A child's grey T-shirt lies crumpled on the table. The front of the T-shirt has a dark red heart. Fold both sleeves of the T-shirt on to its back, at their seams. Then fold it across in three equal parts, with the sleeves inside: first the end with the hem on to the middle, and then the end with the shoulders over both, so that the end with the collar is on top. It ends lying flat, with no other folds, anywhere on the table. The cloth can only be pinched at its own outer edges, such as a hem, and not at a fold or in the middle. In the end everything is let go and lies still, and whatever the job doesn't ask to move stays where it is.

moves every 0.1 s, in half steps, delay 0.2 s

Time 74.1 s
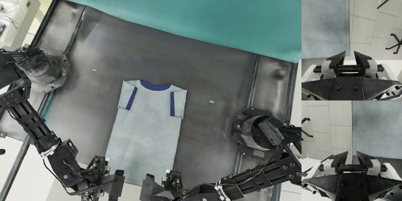C578 R510690203471595489520517596031 L459690213523595479481483403031

hold
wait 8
R501514499500502500500 L499514499
R501526496 L497526497500498500500
R503532494500504500500 L494532497500496500500
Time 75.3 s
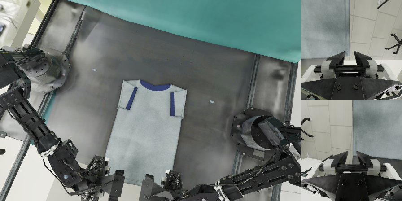C578 R510691202470595489520518596031 L459690213523595479481483403031

R506524497 L493524499
R507524501 L493522502
R507522504 L490524505
R509526505 L492524506
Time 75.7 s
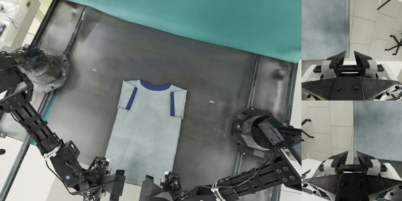C578 R509694201469594488520519596031 L459693212524595478483482403031

R509524505 L492524506
R509524505 L492524503
R507518504 L490520505
R509516505 L490516505
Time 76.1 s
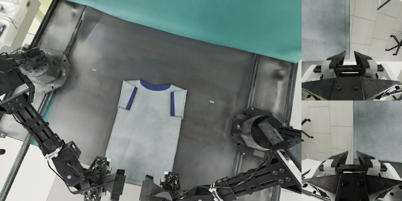C578 R509697201469594488520519596031 L459696212524595478483482403031

R509516505 L492516506
R510512507 L492514506
R510508507 L492512506
R509508505501502499489 L492510506504500501489
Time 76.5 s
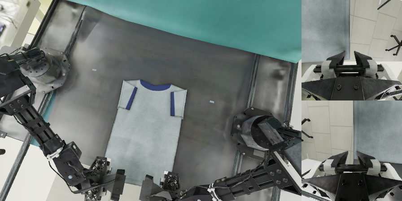C578 R509698201469594488520519596031 L459698211524595478483482403031

R509506505500502497489 L492510506504500501489
R509508505500502497494 L492506506501500501494
R506504503 L493504505
R503502503 L494504503
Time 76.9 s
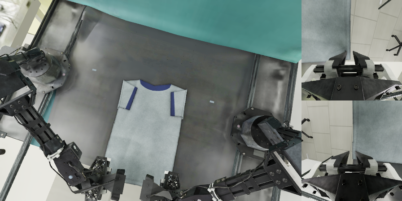C578 R510699201469595489521518596021 L459698212524595479483483403021

L496500502
R501500501500500500479 L497500500500500500479
R499500501500500500479 L497498500500500500479
R499500501500500500489 L499500501500500500490
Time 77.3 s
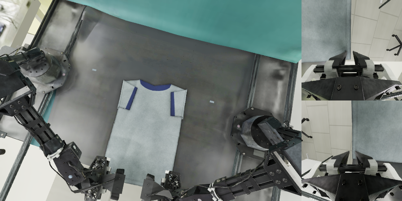C578 R510700201470595489521518596012 L458699212523595480483483403011

R497496500500500500489 L500498500500500500490
R499498501500500500489 L500498500500500500490
hold
hold
L501496499
hold
hold
hold
hold
L501496499
L501496499
L501496499
L501496499
L501496499
L501496499
L501496499
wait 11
R502486504 L503486503
R500470508 L502470507
R504438517 L504442517
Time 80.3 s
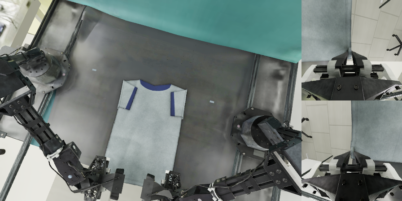C578 R511700201470595489521518596012 L458699212523595480483484403011

R505414524 L504420525500500503490
R506404535496502502490 L509412541499500504490
R509404543493502502490 L514416553497500506490
R513412557490502502490 L515426567495500506490
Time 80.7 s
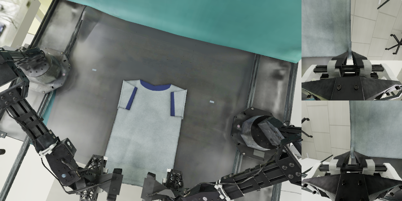C578 R512687205470595489521518596012 L458685215522595478482482403011

R517420567489502501490 L514436577492500506490
R518432576486502501490 L515446584488500508490
R522442580483502501490 L514454589486500509490
R522460580480502501490 L514472589486498509490
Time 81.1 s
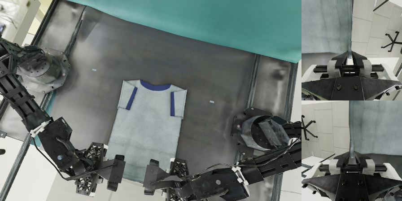C578 R513672216468593482519525595012 L461670226520594471481475405011

R522472577480504501490 L515484587485498508490
R517484561483504501490 L510498569488500508490
R517490559480504501490 L512506570486498509490
R520496564479502500490 L511514575485500511490
